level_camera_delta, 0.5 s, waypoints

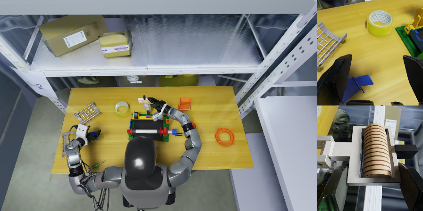R -31 894 496, -85 9 53, -11 -99 0, 53. L -337 940 337, 34 51 79, 93 -4 -37, 63. Camera 1116, 2 89 46, 100 -2 0

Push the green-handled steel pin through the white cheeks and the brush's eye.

R501508500501499500460 L500500500
